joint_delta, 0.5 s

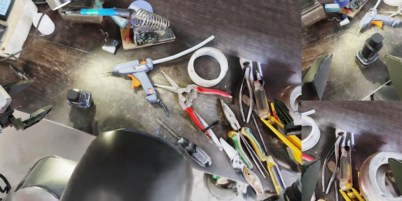R joints -30 -45 -30 -21 -8 76 80, 306 -265 128, 71 36 -61, 41 -91 -5, 82. L joints 37 33 81 -39 -41 45 -78, 122 275 136, 74 -44 -51, -50 -87 1, 69. Camera 110 8 653, 16 6 -98, 34 -94 0

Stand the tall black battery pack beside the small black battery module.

L560415459472488395504499
